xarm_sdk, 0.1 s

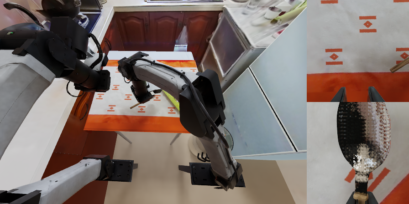R 314 98 69, 1 0 -100, -85 -53 -1, 7. L 285 230 224, 39 0 -92, 0 -100 0, 18. Camera 31 26 558, 49 3 -87, 4 -100 -2
right.set_servo_cartesian([314.0, 98.0, 69.0, -179.7, -0.3, -57.9])
right.set_gripper_position(59)
left.set_servo_cartesian([284.8, 230.3, 223.8, -179.8, -23.2, -0.1])
left.set_gripper_position(155)

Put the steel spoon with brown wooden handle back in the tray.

right.set_servo_cartesian([336.2, 43.6, 106.1, -181.2, -0.4, -36.2])
right.set_gripper_position(0)
left.set_servo_cartesian([284.8, 230.3, 224.1, -179.8, -23.2, -0.1])
left.set_gripper_position(143)
